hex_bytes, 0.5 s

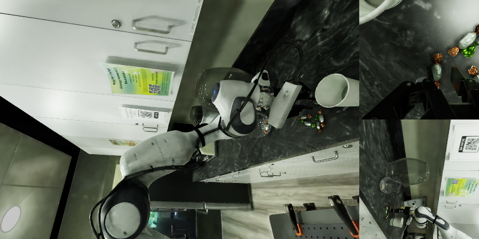R -396 522 368, 0 100 0, -87 0 -49, 31. Camera 552, -83 13 53, 16 99 0

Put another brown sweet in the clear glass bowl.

7FD800885800800800A3F
